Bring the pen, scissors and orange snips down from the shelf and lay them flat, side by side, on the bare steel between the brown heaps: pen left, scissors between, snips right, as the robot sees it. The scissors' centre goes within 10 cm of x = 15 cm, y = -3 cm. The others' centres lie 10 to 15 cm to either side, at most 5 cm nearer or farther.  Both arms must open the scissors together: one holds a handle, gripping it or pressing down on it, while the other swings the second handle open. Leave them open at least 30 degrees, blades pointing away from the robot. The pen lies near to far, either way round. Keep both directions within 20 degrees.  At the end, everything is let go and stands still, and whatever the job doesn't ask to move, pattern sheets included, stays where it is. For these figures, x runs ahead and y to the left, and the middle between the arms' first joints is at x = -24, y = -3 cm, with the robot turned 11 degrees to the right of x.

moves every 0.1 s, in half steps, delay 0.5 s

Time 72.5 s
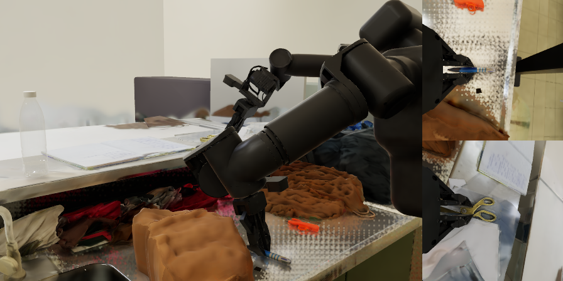C511 R515570610456585530556500583021e621502570 L538629502527596489435510424016e513550433

hold
R506462495500498500490
R513424491500496500490
R524424479501484502490
R538446467501472502490
R536474471500476500490
R536482471500476500490
R544488459500470500490
R534488472500478500490e544508520
R534488472500478503490e541510517
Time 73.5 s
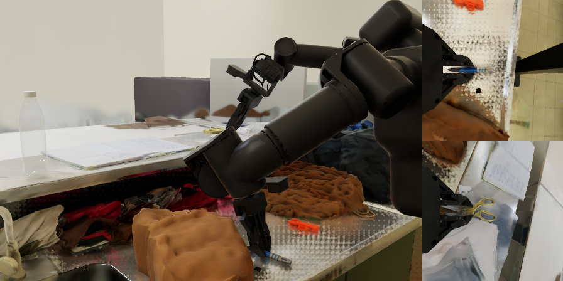C511 R521561604455586523545499589021e626498573 L538629502527596489435510424016e513550433

R540492454497470503490
R535496467500478500490
R532492469500476500490
R542492457500466500490
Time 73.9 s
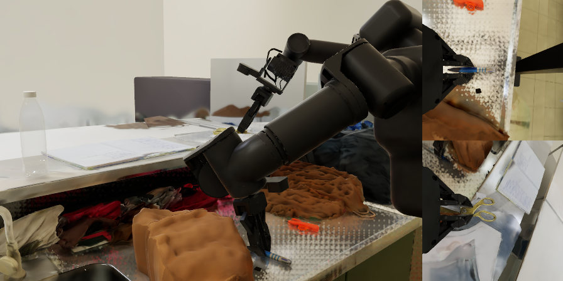C511 R529560598453587516530499595021e635497577 L538629502527596489435510424016e513550433

R529490475501480502490
R523494475501478502490
R528498462502468499490
R533502455500464497490
